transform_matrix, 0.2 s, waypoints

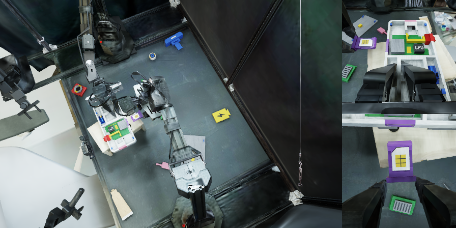R -21 3 171, -39 -3 -92, -6 100 -1, 33. L -121 53 161, 1 -81 -58, -100 -1 0, 7. Camera -40 -298 1037, 13 27 -95, 90 -44 0
right matrix: -0.918 -0.064 -0.392 -0.021 -0.056 0.998 -0.030 0.003 0.394 -0.006 -0.919 0.171; gripper: 0.033
left matrix: 0.011 -1.000 0.008 -0.121 -0.585 -0.013 -0.811 0.053 0.811 0.004 -0.585 0.161; gripper: 0.007

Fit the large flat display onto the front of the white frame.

right matrix: -0.920 -0.061 -0.387 -0.021 -0.053 0.998 -0.033 0.003 0.388 -0.010 -0.922 0.171; gripper: 0.000
left matrix: 0.040 -0.998 0.052 -0.125 -0.573 -0.066 -0.817 0.044 0.818 0.003 -0.575 0.164; gripper: 0.000
